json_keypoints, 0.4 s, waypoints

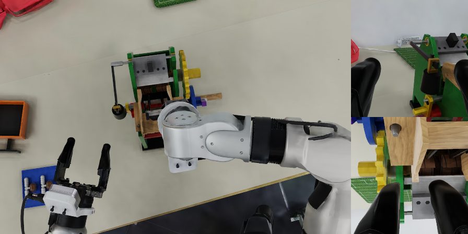R 326 -18 196, 49 -5 -87, 13 99 2, 21. L 293 149 207, 89 -44 13, -45 -89 4, 51. Camera 149 32 835, 24 -7 -97, -27 -96 0
{"right": {"points": [267.3, -11.9, 300.3, 323.5, -38.5, 195.6, 329.0, 2.6, 196.3]}, "left": {"points": [186.5, 202.1, 190.7, 277.2, 117.7, 207.9, 308.9, 180.7, 205.3]}}

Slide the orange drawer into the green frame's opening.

{"right": {"points": [292.2, -48.4, 313.6, 311.3, -78.8, 189.3, 332.3, 13.6, 207.4]}, "left": {"points": [191.0, 206.0, 174.6, 303.3, 155.3, 195.7, 313.9, 224.4, 188.4]}}
